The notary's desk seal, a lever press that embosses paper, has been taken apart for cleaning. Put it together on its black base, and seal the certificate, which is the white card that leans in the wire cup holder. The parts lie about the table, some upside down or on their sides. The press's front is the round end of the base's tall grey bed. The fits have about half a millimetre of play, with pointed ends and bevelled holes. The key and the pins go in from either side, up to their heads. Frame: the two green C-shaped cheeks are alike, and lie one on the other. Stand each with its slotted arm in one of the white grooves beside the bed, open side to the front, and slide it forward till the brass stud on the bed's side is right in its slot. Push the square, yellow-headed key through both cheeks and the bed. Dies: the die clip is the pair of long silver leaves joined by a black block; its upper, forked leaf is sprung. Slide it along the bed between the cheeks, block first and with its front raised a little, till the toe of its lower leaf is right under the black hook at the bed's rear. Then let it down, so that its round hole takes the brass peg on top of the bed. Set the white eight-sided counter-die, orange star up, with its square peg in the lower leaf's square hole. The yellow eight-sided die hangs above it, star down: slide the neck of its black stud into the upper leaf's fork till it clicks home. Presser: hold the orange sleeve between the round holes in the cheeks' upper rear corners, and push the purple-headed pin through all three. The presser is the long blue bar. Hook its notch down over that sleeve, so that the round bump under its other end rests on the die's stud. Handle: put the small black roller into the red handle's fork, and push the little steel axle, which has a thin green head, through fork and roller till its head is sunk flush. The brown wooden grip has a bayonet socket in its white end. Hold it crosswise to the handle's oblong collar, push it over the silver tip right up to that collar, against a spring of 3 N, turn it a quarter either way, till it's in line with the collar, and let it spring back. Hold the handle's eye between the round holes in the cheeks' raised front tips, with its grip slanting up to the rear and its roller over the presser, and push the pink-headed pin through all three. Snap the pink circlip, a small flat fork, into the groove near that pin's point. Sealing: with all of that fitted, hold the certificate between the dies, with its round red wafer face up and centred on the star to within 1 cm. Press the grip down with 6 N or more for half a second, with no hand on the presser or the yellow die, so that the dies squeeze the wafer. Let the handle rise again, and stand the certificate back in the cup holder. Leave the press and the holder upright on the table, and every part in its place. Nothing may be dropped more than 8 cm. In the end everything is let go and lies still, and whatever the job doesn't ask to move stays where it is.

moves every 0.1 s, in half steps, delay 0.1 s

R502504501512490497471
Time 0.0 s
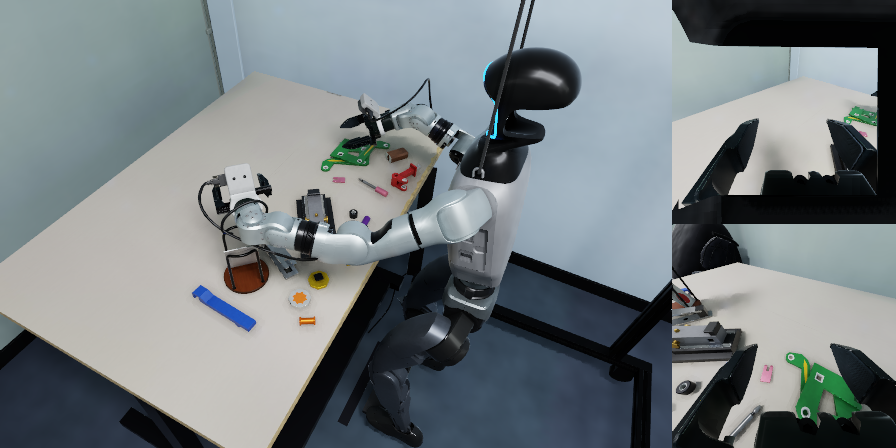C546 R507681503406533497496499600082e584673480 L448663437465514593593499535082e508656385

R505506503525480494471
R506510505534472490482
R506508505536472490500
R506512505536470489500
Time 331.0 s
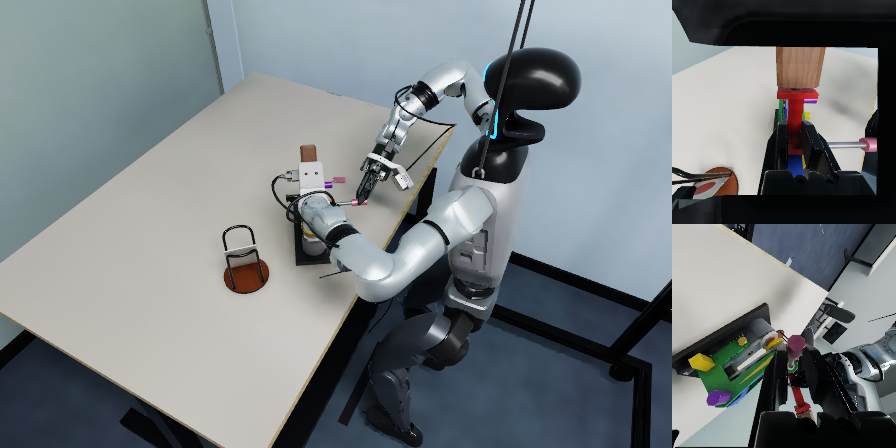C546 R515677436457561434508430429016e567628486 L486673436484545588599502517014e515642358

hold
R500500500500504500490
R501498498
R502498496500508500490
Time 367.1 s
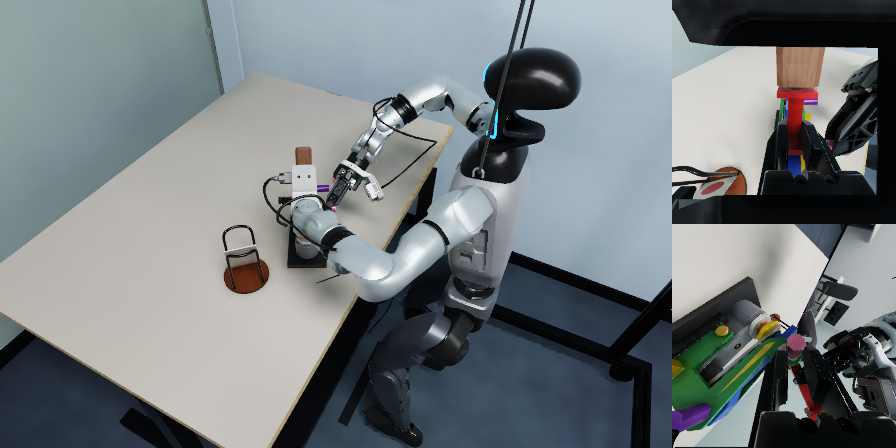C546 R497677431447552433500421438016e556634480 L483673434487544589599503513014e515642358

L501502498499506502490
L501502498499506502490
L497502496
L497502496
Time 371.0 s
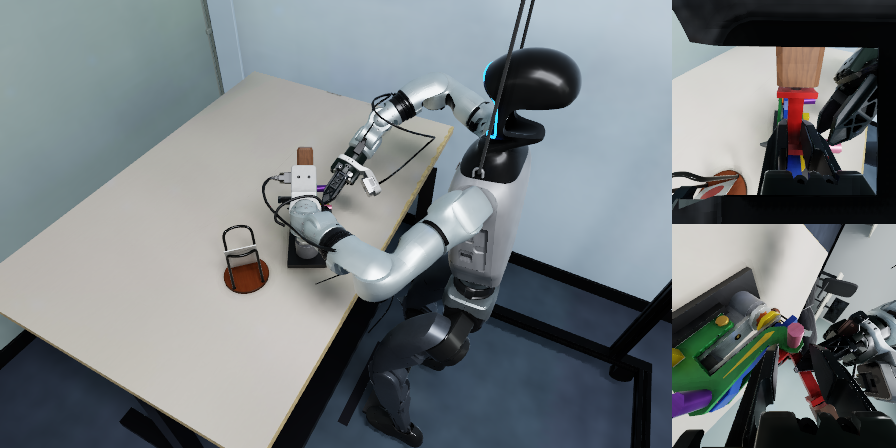C546 R496674434446551434499420439036e557633480 L484673434491544589600503509014e515643358

R526516561528498493500
R520526556528498493500
R516530563529500494500 L498500499500500500520
R517532572532500493500 L500500500500500500520
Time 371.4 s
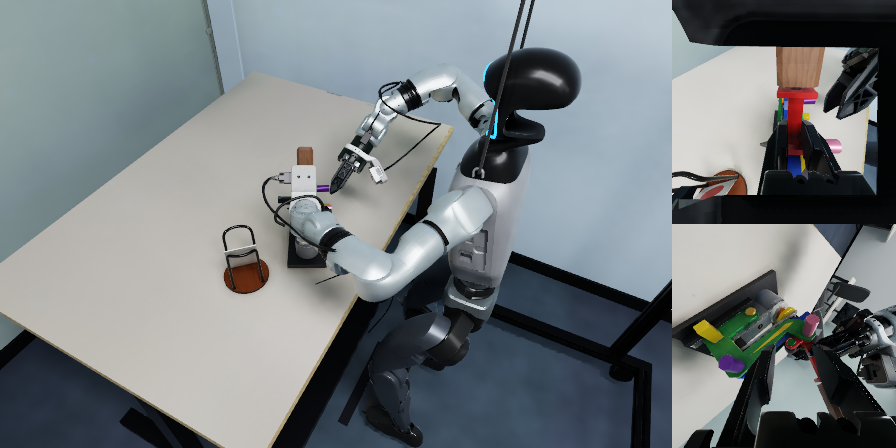C546 R500675443448560440497428431040e561629483 L484673434491544589600503509015e515643358

R514528569530500492500 L500500500500500500516
R515530571533500491500 L501500498
R515534576535500492500
R515530571532500493500
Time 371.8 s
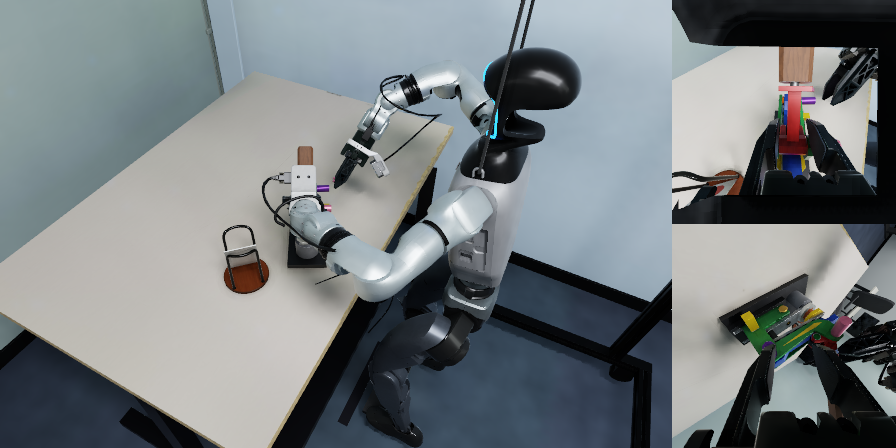C546 R503680454451572451494441420040e563628483 L484673434490544589600504509032e515643358

R514530573532502493500 L501496494
R517530577533502491500 L500492487
R515528571530502492500 L502492486
R515530576532500493500 L503488484
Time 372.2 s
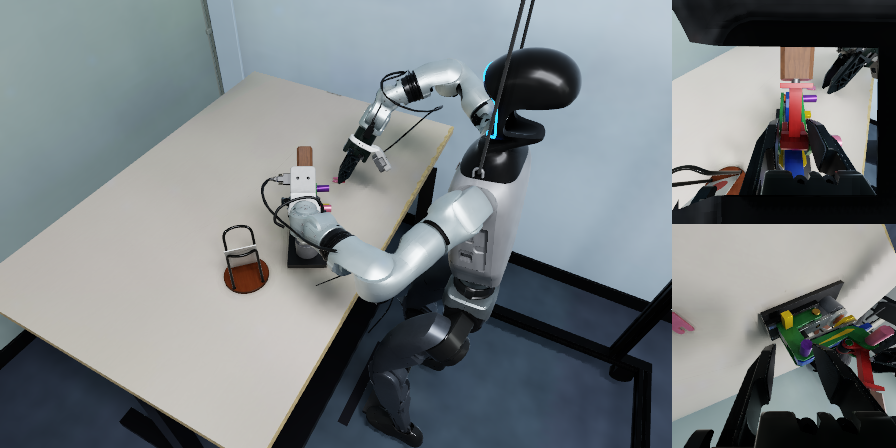C546 R505684465454581464492456411040e564627484 L483673433489544589599504510032e516642358

R517530581535500492500 L505486480
R515526576532500493500 L502486481
R517528577535502492500 L503486470504498497500
R515528576534502494500 L502486463
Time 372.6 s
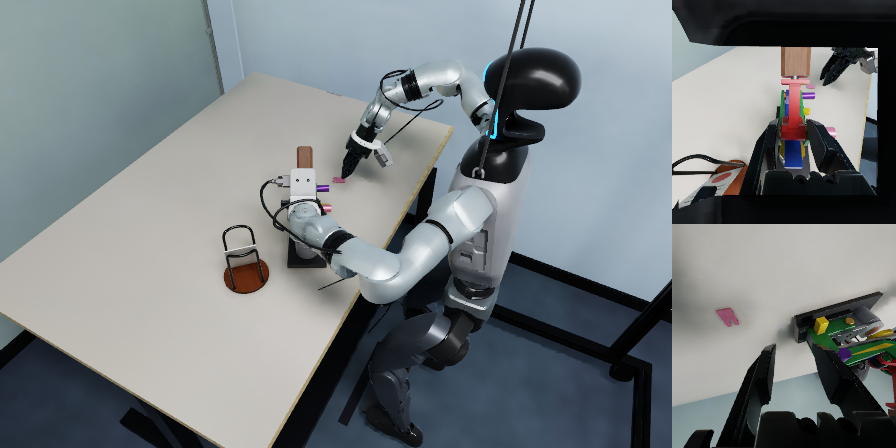C546 R508689476458588478490472404040e564627484 L483671429489544589599504510032e518639355

R516528574532500493500 L501486461504496497500
R513524566528500493500 L501486470506498496500
R512522554523500493500 L500490471506496496500
R512518545520500494500 L499492475505496498500
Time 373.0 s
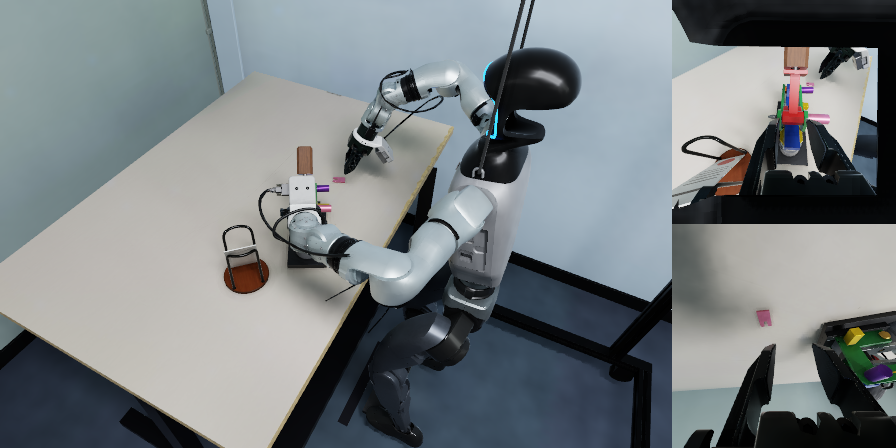C546 R510693486461592493489487401040e563628484 L484670422488544589599502512032e521636352

R510514540518500495500 L499494479505496498500
R508512535515500496500 L498494486
R506510525512500497500 L498496490
R502512519510500498500 L496500494
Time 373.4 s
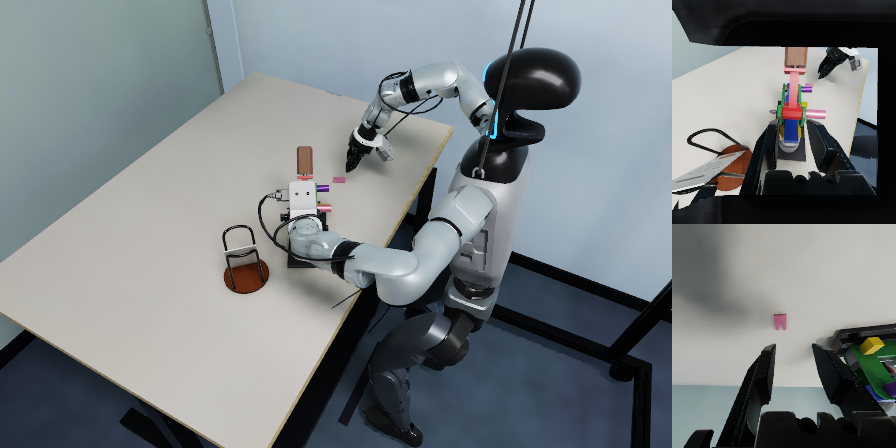C546 R511695491463593499489495401040e563629484 L484669419487542590599502513032e523634351

R501514516507500499500 L498502495
R501518516507500499500 L500504496
R500516518507500499500 L499504497
R499512515507498499500
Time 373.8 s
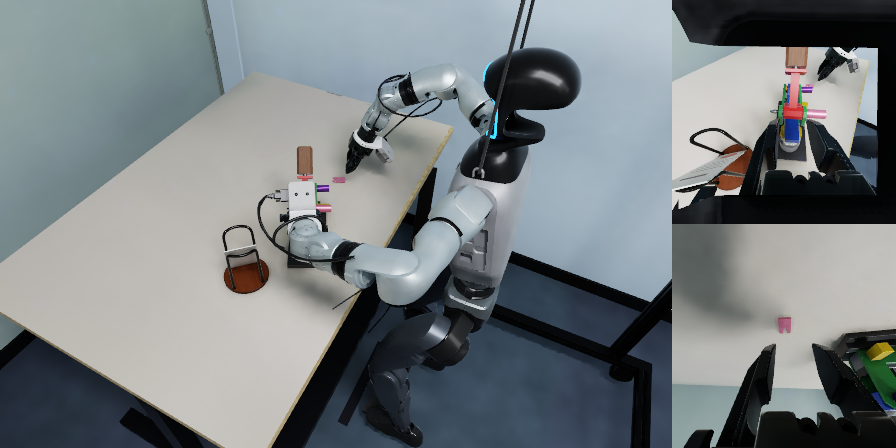C546 R511697492463593501489496401040e562630484 L483669418487541590599502513032e523633351

R499508515505500498500
R503504512
R504502511
R505502509
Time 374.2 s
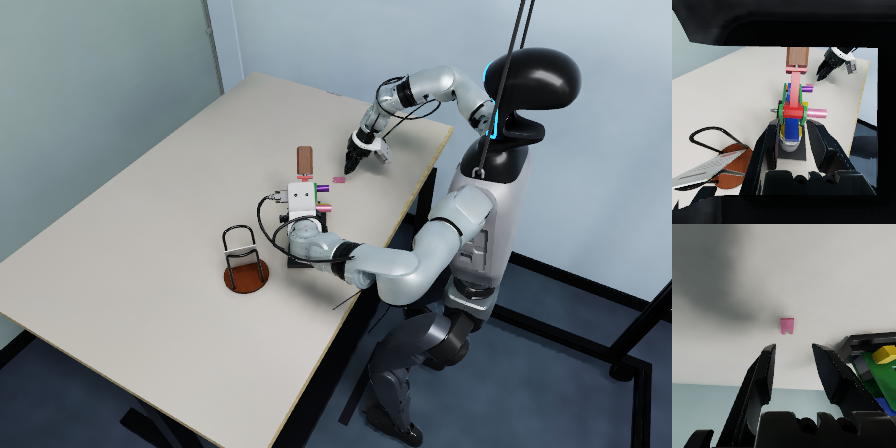C546 R510698492463593502489498401040e561631483 L483669418487541590599501514032e523633351

R505502509
R505502509
R501500507
R500500504
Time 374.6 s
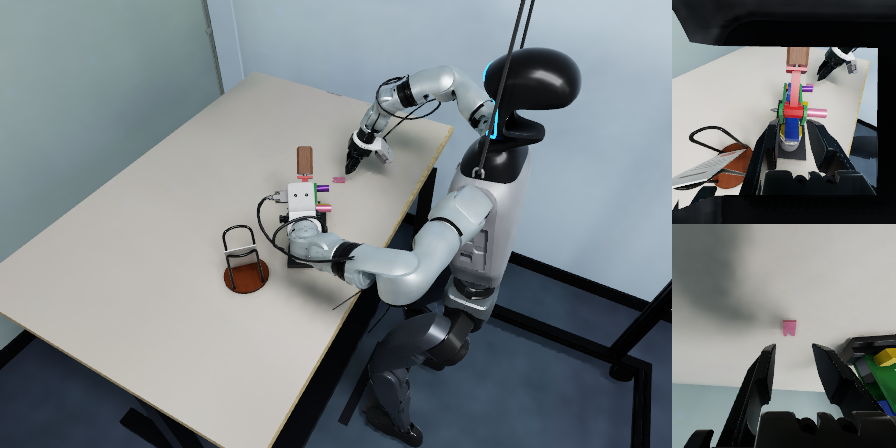C546 R511698493464593503489499401040e561631483 L483669418487541590599501514032e523633351

hold
hold
hold
R497516501
R495530502
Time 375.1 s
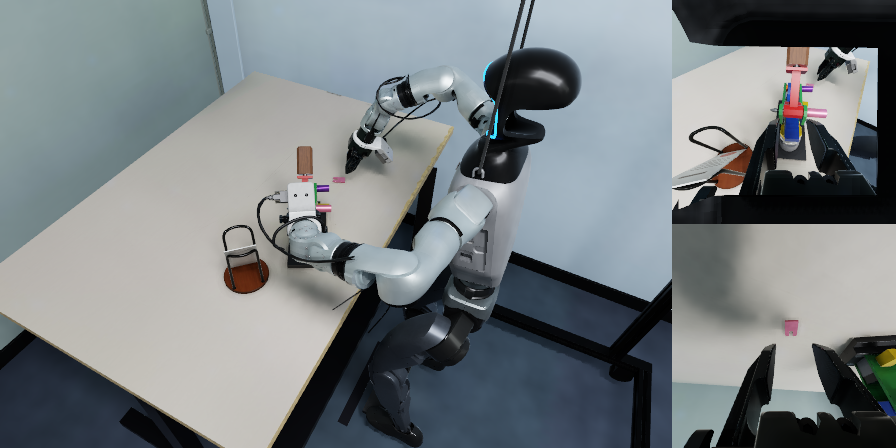C546 R511698494464593503489499401040e561632483 L483669418487541590599501514032e523633351

R492534503
R490528502
R492522503
R494520504502498501500
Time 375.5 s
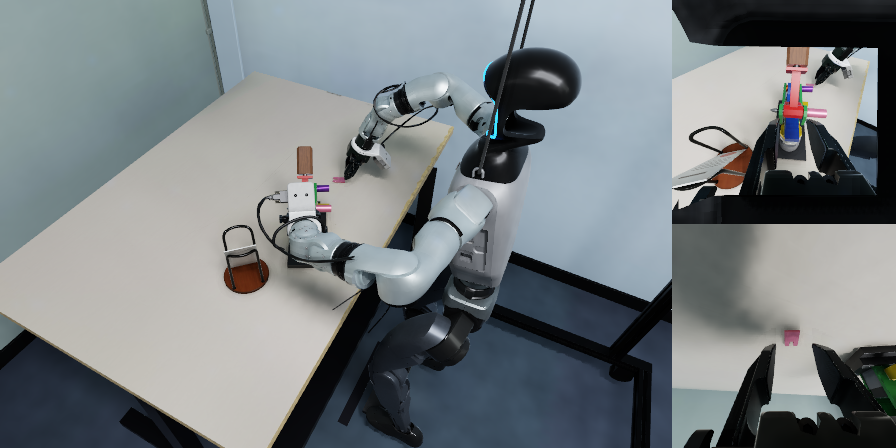C546 R510704494464593503489499401040e559635483 L483669418487541590599501514032e523633351

R496512505
R495510502
R495512502
R497512501
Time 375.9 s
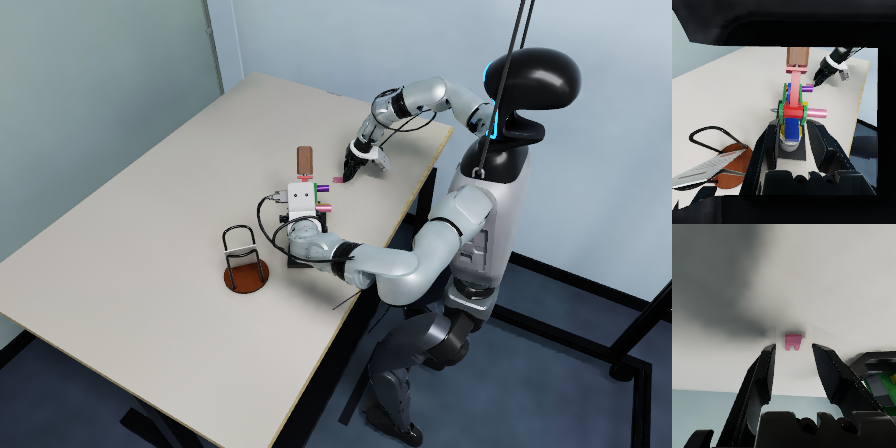C546 R509706494464593503490500401040e558637482 L483669418487541590599501514032e523633351

R496510503
R496512503
R496510503
R499504502
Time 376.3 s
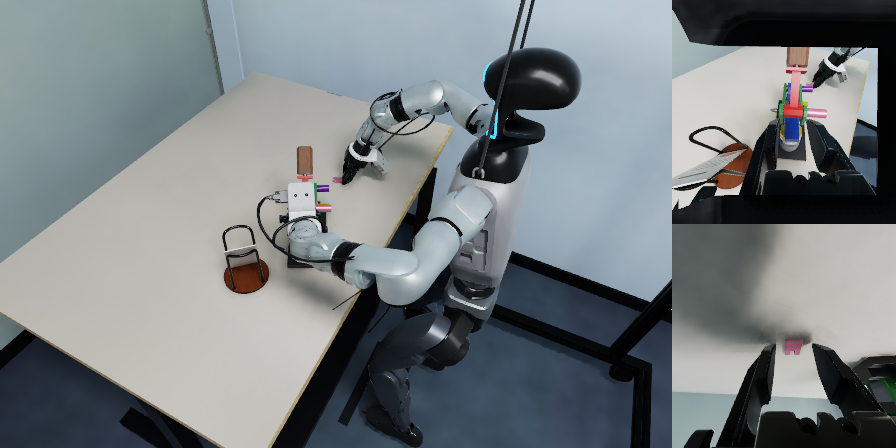C546 R509708494464593503490499401040e557639482 L483669418487541590599501514032e523633351

R499500502500500500460
R502502501500500500460
R502500501500500500473
R502502501500500500482
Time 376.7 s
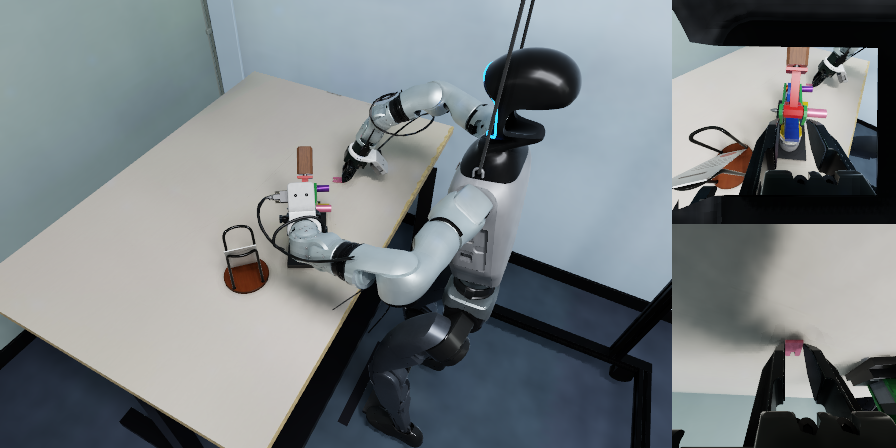C546 R508709494464593503490499401020e557640481 L483669418487541590599501514032e523633351

R502502501500500500482
R501500503500500500482
hold
hold
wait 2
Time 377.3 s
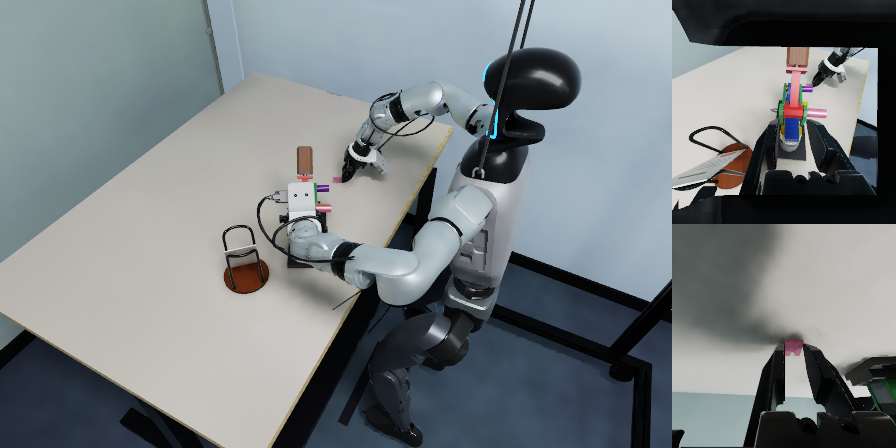C546 R508709494464593503490499400020e557640481 L483669418487541590599501514032e523634351

L487510476508492502500
L474522452518482504500
L473518454518484504500
L470512457521484508500
L470512457519484507500
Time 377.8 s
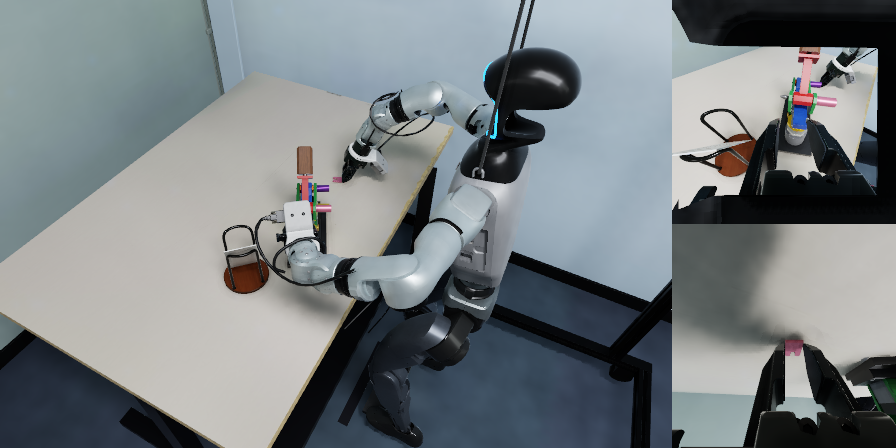C546 R508709494464593503490499400020e557640481 L480673412480534592598500522032e524635350

L472520451517484506500
L475512459514486507500
L481510466512488503500
L484510473510490502500
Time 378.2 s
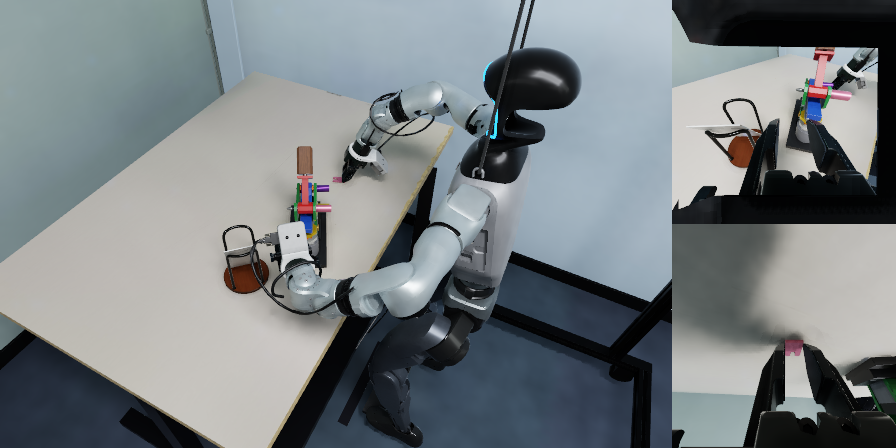C546 R508709494464593503490499401020e557640481 L476676405471524592595500530032e525639349

L487510476508492502500
L490510480505494503500
L492508480504494502500
L493508481504494500500
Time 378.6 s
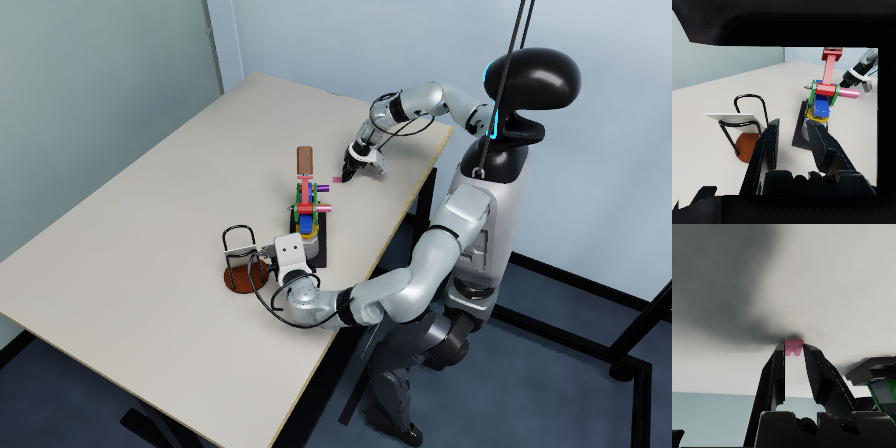C546 R508709494464593503490499401020e557640481 L473677402466519592594500534032e525642349

L493510483504494500500
L492508485504494500500
L494506488
L497504492
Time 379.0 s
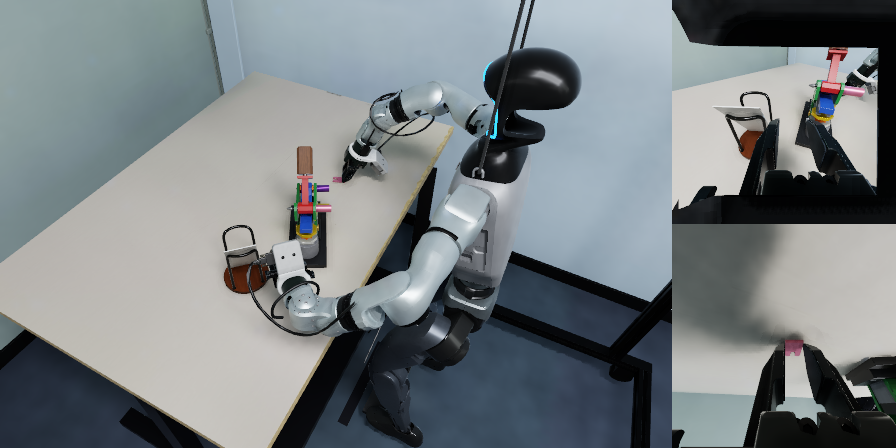C546 R508709494464593503490499401020e557640481 L472678400464517592593499537032e525644349

L500502496
L502502496
hold
hold
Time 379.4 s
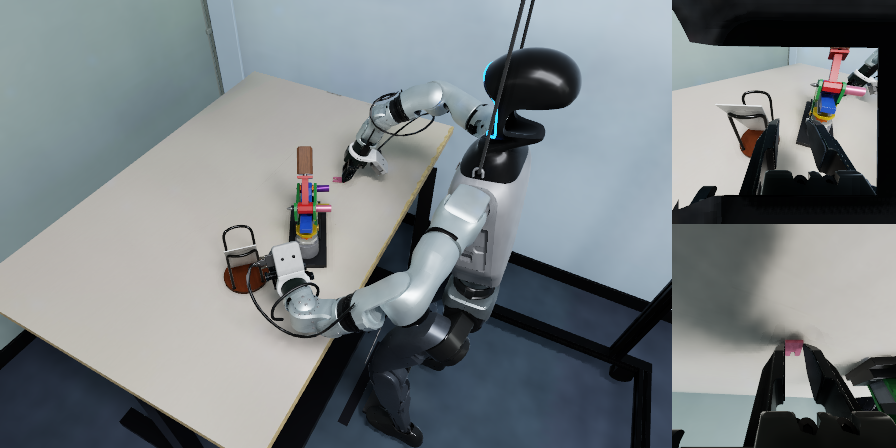C546 R508709494464593503490499400020e557640481 L472678399463516591593499538032e525645349

hold
hold
R501490498
R501478498
R500458496
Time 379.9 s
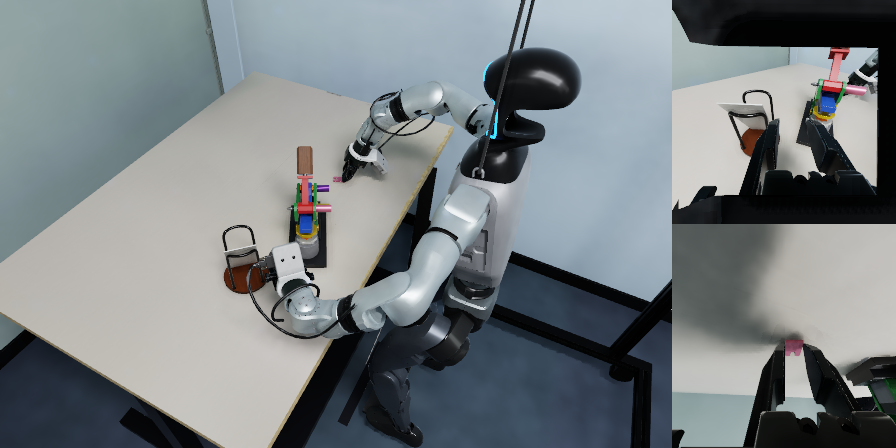C546 R509708494464593503490499401020e558639482 L472678399463517591593499538032e525645349

R494446493
R496422489495502502490
R495406482493504501490
R495386473485510504490
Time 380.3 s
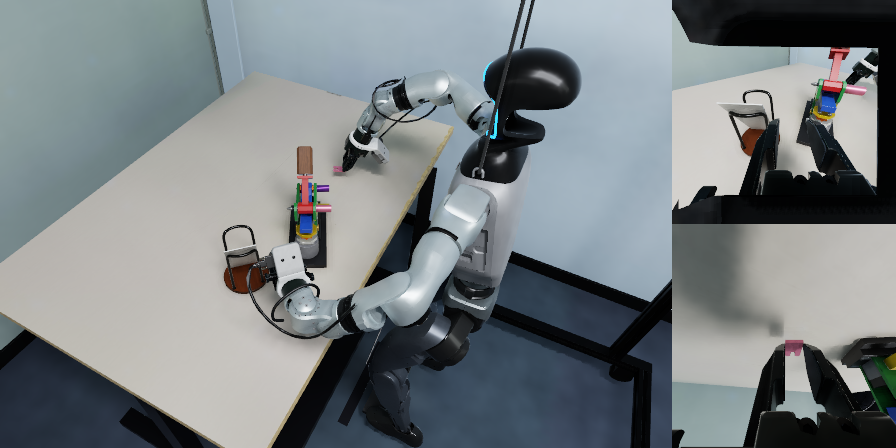C546 R509697495464593504489500401020e559632482 L472678399463517591593499538032e525645349

R491382463480514504490
R489394453472522507490
R486408447467526509490
R482420445462530511490
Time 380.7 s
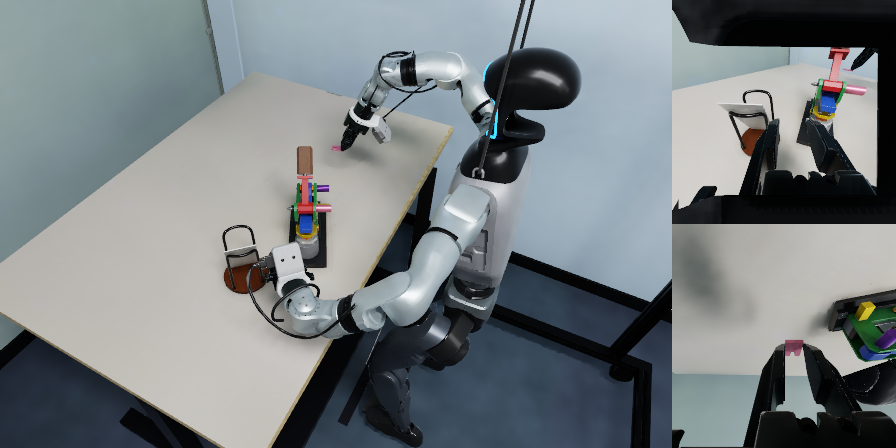C546 R507678491461592499479491403019e562622481 L472678399463517591593499538032e525645349

R478422443461530512490
R476426440461530512490
R476428440463530513490
R474436439463530513490
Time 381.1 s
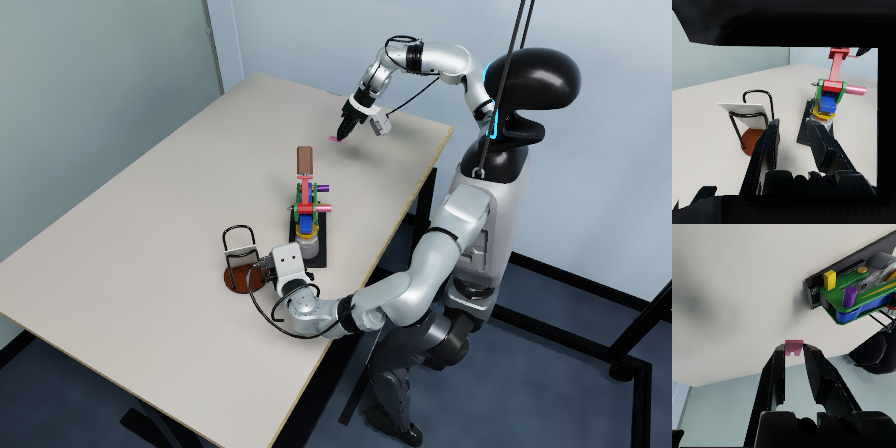C546 R505667484456589491462472412019e565618480 L472678399463517591593499538032e525645349

R476444440462530515490
R477454441463530513490
R478456443463532513490
R477458442462532511490
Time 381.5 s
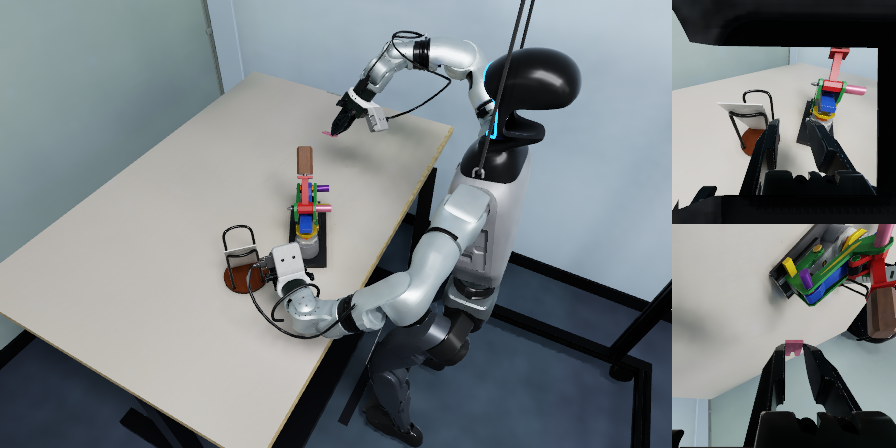C546 R502659476447583484449453428019e568615480 L472678399463517591593499538032e525645349

R477460445462532511490
R477460445462530511490
R478458443463530513490
R478458443463530513490
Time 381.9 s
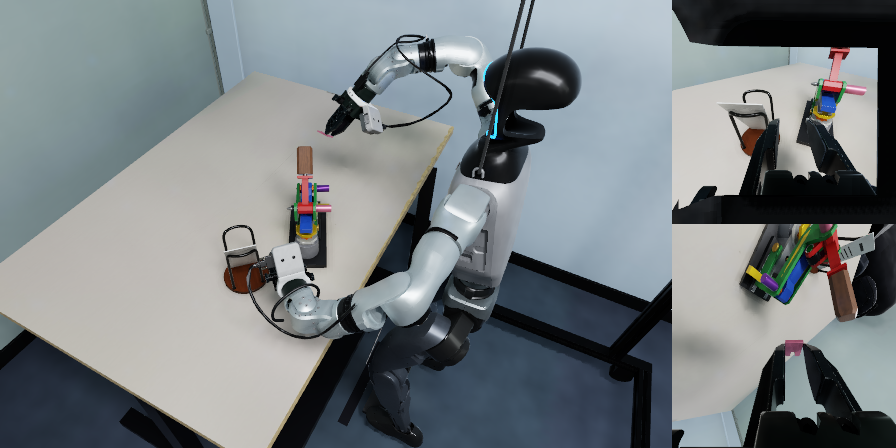C546 R499654468439576479440438449019e570613480 L472678399463517591593499538032e525645349

R480458444463532513490
R479458446463532513490
R480460444464532511490
R480466444464530511490
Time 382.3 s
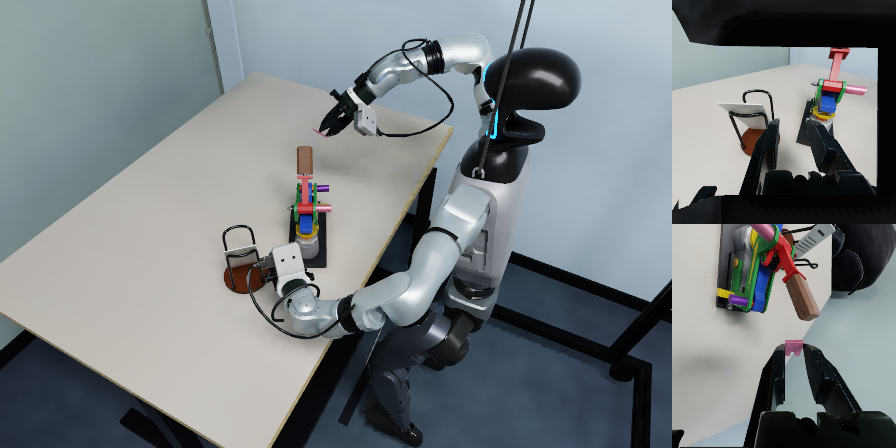C546 R496648460429567479437426475019e571611478 L472678399463517591593499538032e525645349

R480468444464530511490
R481472447464532511490
R482472445464532511490
R485474448464532510490
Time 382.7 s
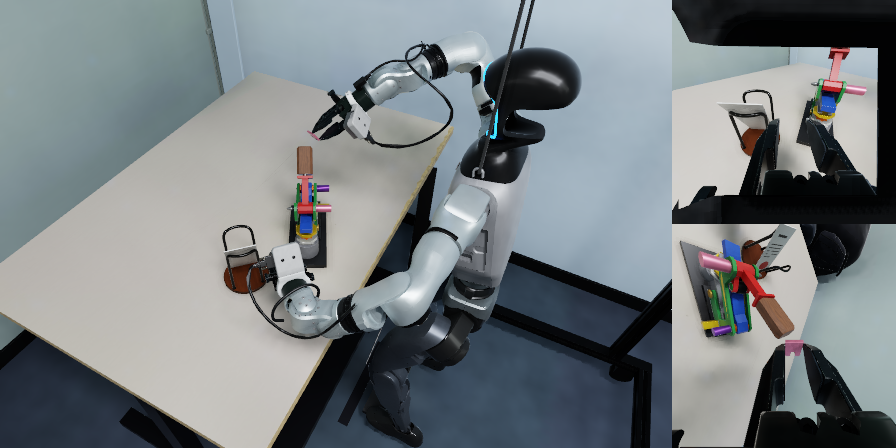C546 R492644452421559481440420502019e568609475 L472678399463517591593499538032e525645349

R485474448464530510490
R486474451464530510490
R484474450464530511490
R485476453464532511490
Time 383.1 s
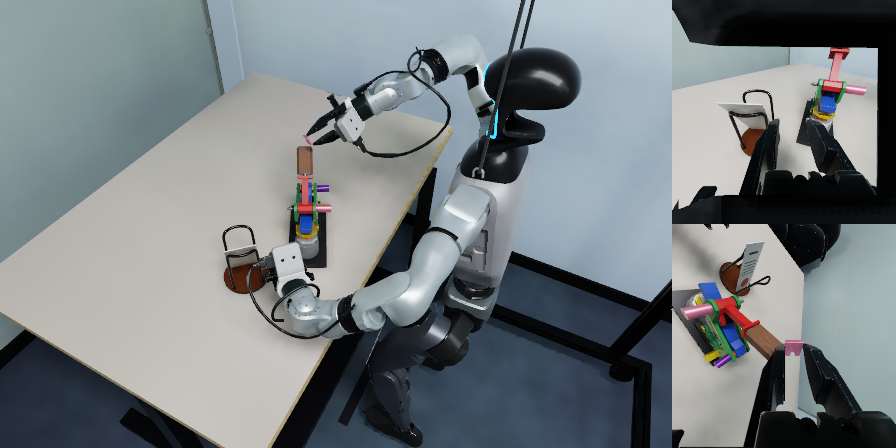C546 R489641444415551486448420528019e563608470 L472678399463517591593499538032e525645349

R485478453464532510490
R485482453463532509490
R484486455463532509490
R486494456463534509490e453532469
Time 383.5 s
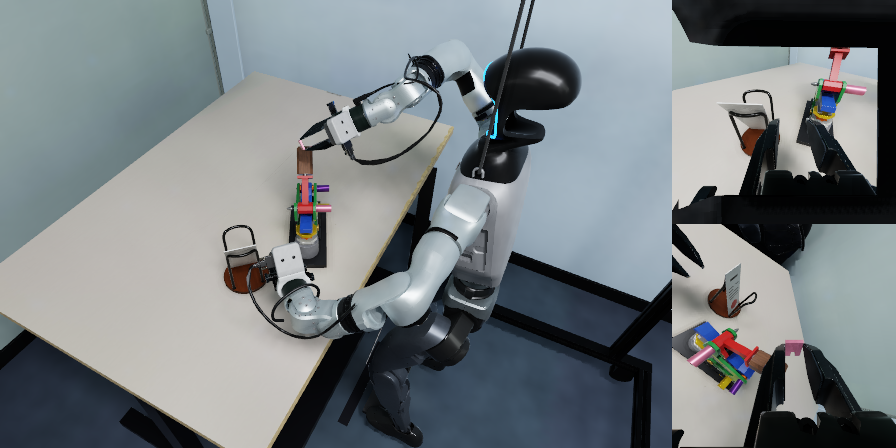C546 R486639436410544495460424552019e557609464 L472678399463517591593499538032e525645349

R486498456463534509490e450540470
R486502456464532510490
R486500456465532512490
R485518457464532511490
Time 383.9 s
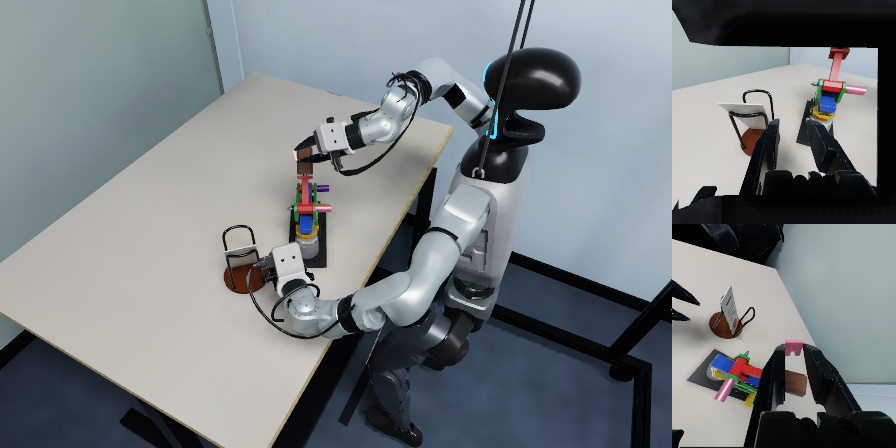C546 R483640428408539505476434571019e549616458 L472678399463517591593499538032e525645349

R485530457462532511490
R489542468471526510490
R493550477478518509490
R494556484486512507490e484574488
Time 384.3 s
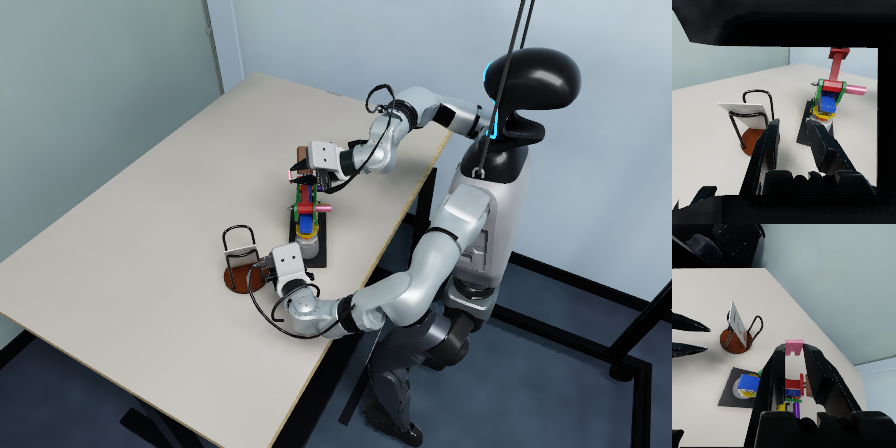C546 R480648422408536515493447585019e542627452 L472678399463517591593499538032e525645349

R495534487493506506490e489562490
R497522488495502506490
R495512496497502507490
R499522488496498505490
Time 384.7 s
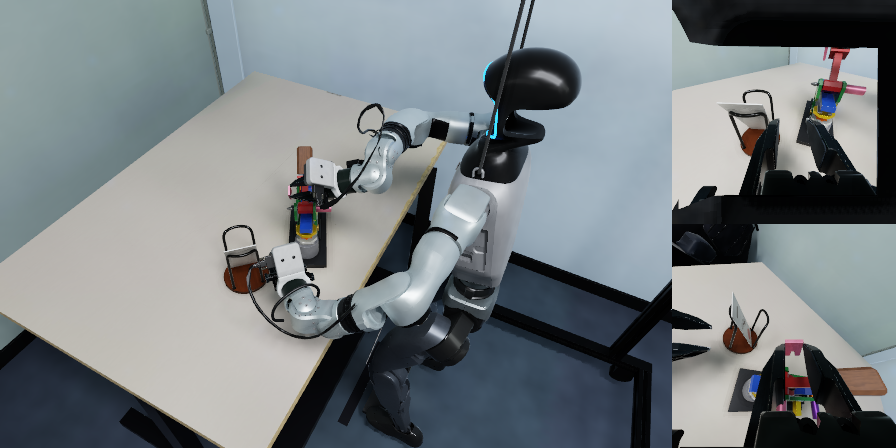C546 R479657421409536519499451587019e540637450 L472678399463517591593499538032e525645349

R500520487
R502516487e500530496
R502512487e500530496
R502506490
